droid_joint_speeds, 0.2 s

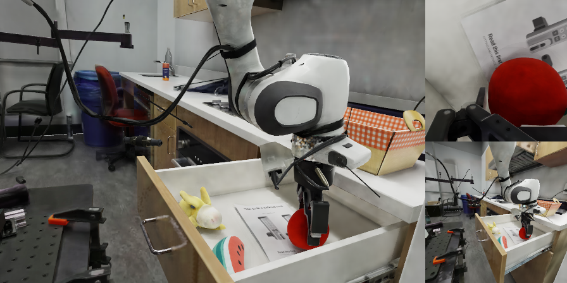R joints -8 39 2 -115 1 160 19, 611 -71 -122, 9 1 -100, 45 89 5, 88. Camera 227 -467 207, 36 89 -28, 93 -36 6

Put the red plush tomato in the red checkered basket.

[0.00, 0.07, 0.00, 0.04, 0.00, 0.03, 0.00, 0.00]
